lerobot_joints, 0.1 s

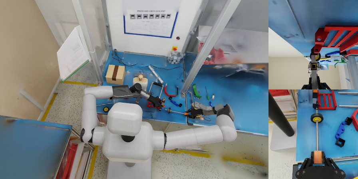R joints -27 109 -23 -72 72 -41 73, 298 -443 35, 10 69 -71, 99 -16 -1, 22. L joints -80 15 93 -89 111 -23 28, 326 -226 114, -17 -85 -50, 98 -17 -5, 14. Camera -199 -34 1173, 52 3 -85, 7 -100 1
{"right_j1.pos": -27.1, "right_j2.pos": 109.1, "right_j3.pos": -23.5, "right_j4.pos": -72.1, "right_j5.pos": 71.7, "right_j6.pos": -41.1, "right_j7.pos": 72.7, "right_grip.pos": 31, "left_j1.pos": -80.4, "left_j2.pos": 15.4, "left_j3.pos": 92.7, "left_j4.pos": -88.6, "left_j5.pos": 110.8, "left_j6.pos": -23.4, "left_j7.pos": 27.7, "left_grip.pos": 20}

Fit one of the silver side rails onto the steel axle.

{"right_j1.pos": -27.1, "right_j2.pos": 109.1, "right_j3.pos": -23.5, "right_j4.pos": -72.1, "right_j5.pos": 71.7, "right_j6.pos": -41.1, "right_j7.pos": 72.7, "right_grip.pos": 0, "left_j1.pos": -80.3, "left_j2.pos": 15.3, "left_j3.pos": 92.8, "left_j4.pos": -88.5, "left_j5.pos": 110.9, "left_j6.pos": -23.3, "left_j7.pos": 27.8, "left_grip.pos": 0}
